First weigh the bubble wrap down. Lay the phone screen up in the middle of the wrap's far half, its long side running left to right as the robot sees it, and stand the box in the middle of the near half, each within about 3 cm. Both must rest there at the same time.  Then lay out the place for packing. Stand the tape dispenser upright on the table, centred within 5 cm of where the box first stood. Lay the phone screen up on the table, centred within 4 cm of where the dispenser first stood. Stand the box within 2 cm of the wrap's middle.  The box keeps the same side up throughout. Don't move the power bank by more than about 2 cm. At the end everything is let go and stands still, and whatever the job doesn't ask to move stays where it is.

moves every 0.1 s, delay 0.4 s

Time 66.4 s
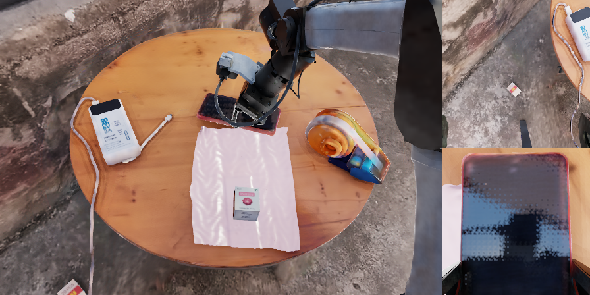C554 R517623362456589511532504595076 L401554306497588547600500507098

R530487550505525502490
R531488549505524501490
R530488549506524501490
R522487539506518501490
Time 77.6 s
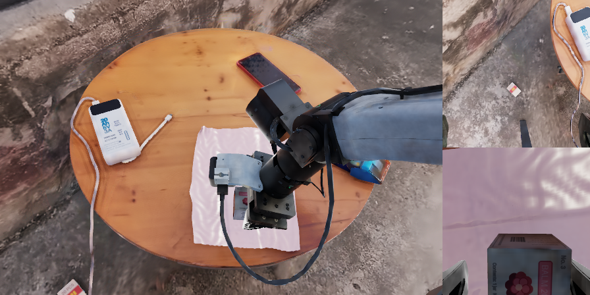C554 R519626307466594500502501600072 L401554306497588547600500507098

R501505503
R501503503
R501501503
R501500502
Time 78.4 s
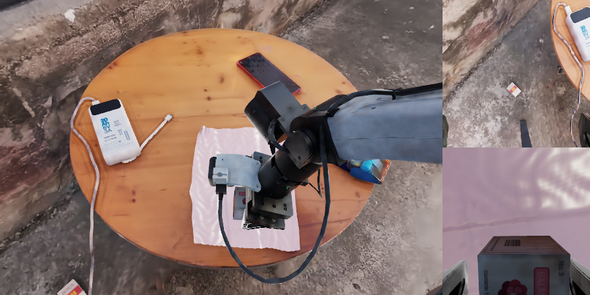C554 R519627307467594500504501600072 L401554306497588547600500507098

R500500500500499500460
R500500500500499500460
R500500500500499500460
R500500500500499500462
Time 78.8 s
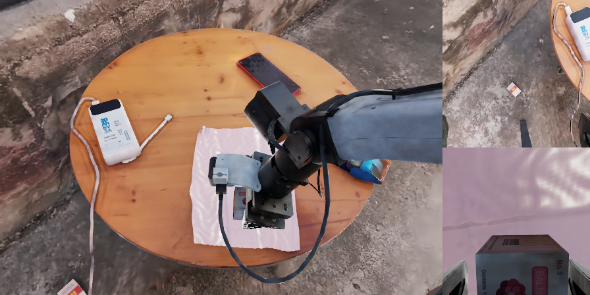C554 R519628308467594501504501600072 L401554306497588547600500507098

R500500500500499500462
R500500500500499500462
R500490501
R499481502
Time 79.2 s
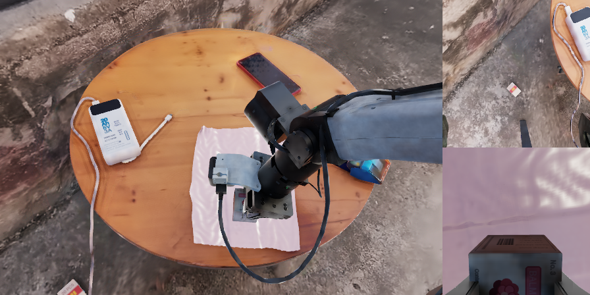C554 R519628308467594501504501600039 L401554306497588547600500507098

R500473510
R500467519
R501474528
R504485530
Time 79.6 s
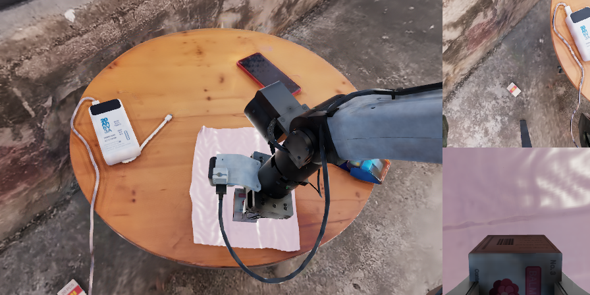C554 R519627308468595500504501600039 L401554306497588547600500507098

R504496520
R503506511
R501508508
R499508509
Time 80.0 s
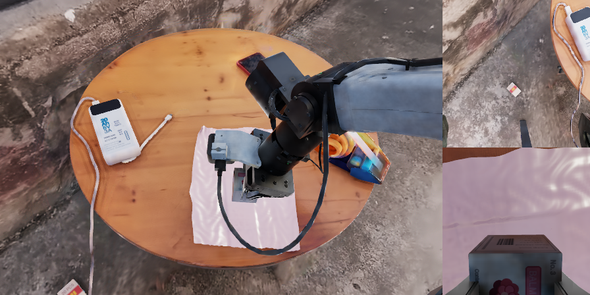C554 R518619315467594503504499600039 L401554306497588547600500507098

R498506511
R495503510502500504490
R494502508502500504490
R495503507502500504490
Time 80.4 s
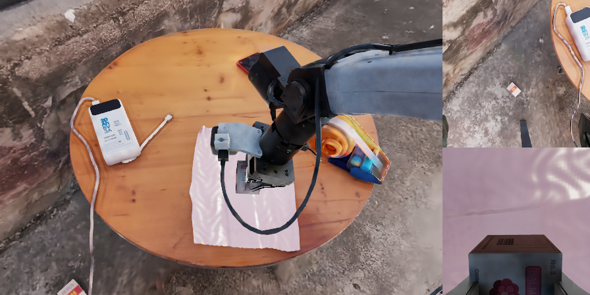C554 R520623319470595499504502600039 L401554306497588547600500507098

R496504504501500503490
R497505502
R498507500
R499506499
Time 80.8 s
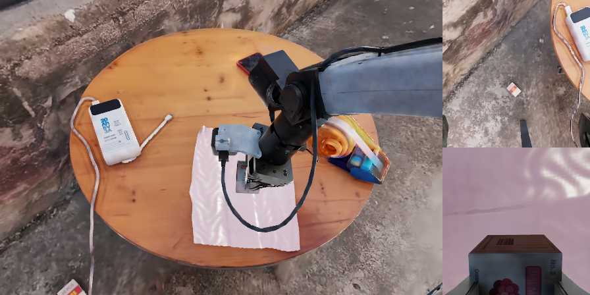C554 R520625321469595500504501600039 L401554306497588547600500507098

R499504498
R499501498
hold
R499501498
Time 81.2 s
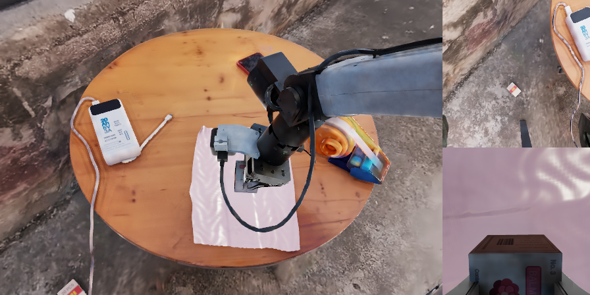C554 R520627322469595501504500600039 L401554306497588547600500507098

R499501498
hold
hold
hold
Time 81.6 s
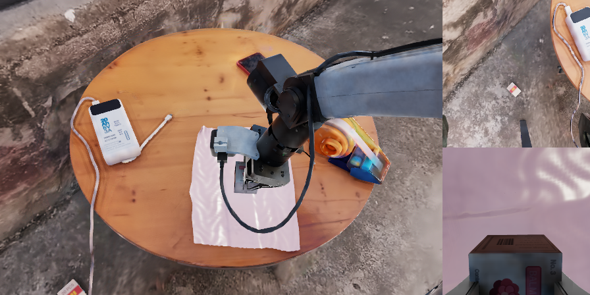C554 R520627322469595501504500600039 L401554306497588547600500507098

hold
R500499499499499500534
R500499499499500500534
R500499500500500500530
